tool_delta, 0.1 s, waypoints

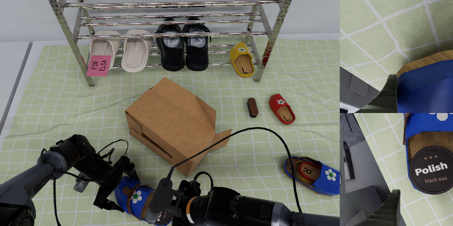R 3 668 138, -39 91 16, 38 1 92, 88. L -119 730 202, 47 86 -21, 41 0 91, 83. Camera 777, 0 84 54, 100 0 0

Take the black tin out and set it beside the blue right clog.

R515503513500499500499 L507498512501492498460
